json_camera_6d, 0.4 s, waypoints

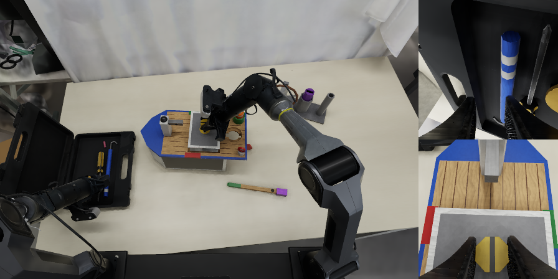R -12 -51 789, -61 34 72, 2 -90 44, 25. L -347 132 841, 32 -17 93, -91 20 35, 26. Camera 866, -1 -44 -90
{"right": {"position": [-0.012, -0.051, 0.789], "rotation": [-0.793, -0.279, -0.541, 0.017, -0.899, 0.438], "gripper": 0.025}, "left": {"position": [-0.347, 0.132, 0.841], "rotation": [0.245, 0.966, 0.086, -0.914, 0.200, 0.352], "gripper": 0.026}}

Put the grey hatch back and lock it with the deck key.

{"right": {"position": [-0.013, -0.048, 0.791], "rotation": [-0.798, -0.271, -0.538, 0.010, -0.899, 0.437], "gripper": 0.000}, "left": {"position": [-0.350, 0.118, 0.819], "rotation": [0.230, 0.968, 0.096, -0.920, 0.184, 0.346], "gripper": 0.026}}
